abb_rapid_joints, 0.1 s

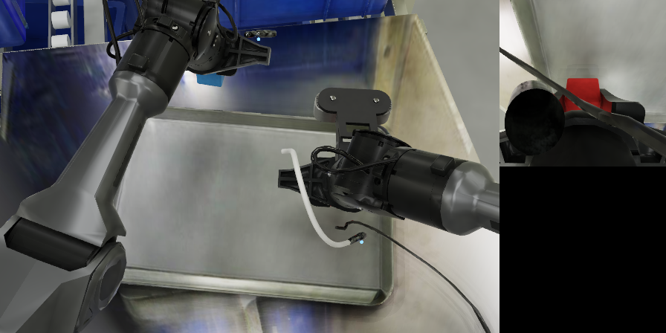R joints 41 107 -70 -30 47 71, 358 -114 53, 43 -10 -90, 21 98 -1, 38. L joints -28 151 -151 6 64 -13, 559 25 83, 51 -17 -84, 31 95 0, 33. Camera 8 54 710, 51 -7 -86, -14 -99 0
T_ROB_R: MoveAbsJ [40.8,107.0,-70.3,-30.4,46.5,71.3], vmax, fine, tool0;
T_ROB_R: g_MoveTo 38.1;
T_ROB_L: MoveAbsJ [-27.5,150.6,-150.7,6.4,63.6,-12.6], vmax, fine, tool0;
T_ROB_L: g_MoveTo 32.6;

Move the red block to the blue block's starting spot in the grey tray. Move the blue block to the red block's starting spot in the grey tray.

T_ROB_R: g_MoveTo 0.0;
T_ROB_L: MoveAbsJ [-27.4,149.4,-148.6,6.2,61.9,-12.7], vmax, fine, tool0;
T_ROB_L: g_MoveTo 0.0;
